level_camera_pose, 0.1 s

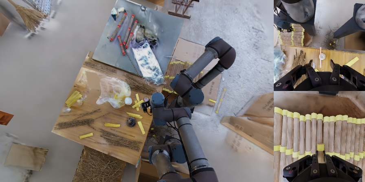R 523 1574 476, 0 100 0, -97 0 25, 21. L 118 1114 138, 0 100 -1, -24 -1 -97, 68. Camera 1631, 0 98 22, 100 0 0
R631893369500600500403500525021 L530779284500600499476499403068

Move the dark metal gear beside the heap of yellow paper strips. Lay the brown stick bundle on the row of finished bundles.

R631894369500600500403500525000 L530779284500600499476499403064
